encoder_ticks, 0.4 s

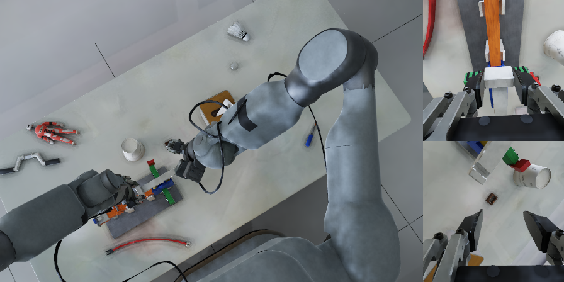R joints 38 63 -110 112 22 -33 -12, 427 -37 182, 38 23 -90, 65 62 43, 55. L joints -41 -58 117 -106 114 -24 -12, 375 118 154, 1 -26 -97, 100 4 1, 34. Camera 143 0 1365, 21 -12 -97, -48 -88 0
2483,2769,798,3322,2301,1677,1913,55,1579,1394,3375,845,3341,1773,1907,34

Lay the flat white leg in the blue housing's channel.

2521,2894,738,3246,2213,1769,1821,55,1579,1394,3375,845,3341,1774,1907,0
